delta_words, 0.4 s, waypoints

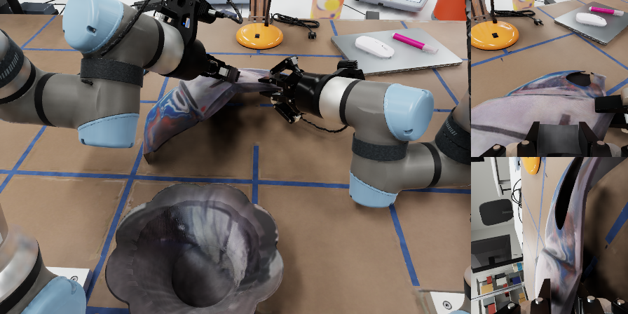R 61 394 572, -61 34 71, 13 93 -34, 22. L -19 364 575, 54 60 58, 77 -8 -63, 39. Camera 481, -1 73 68, 100 1 0

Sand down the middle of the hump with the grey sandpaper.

R right 0 tipaway 0 close 22 L left 9 away 11 tipnear 1 close 38
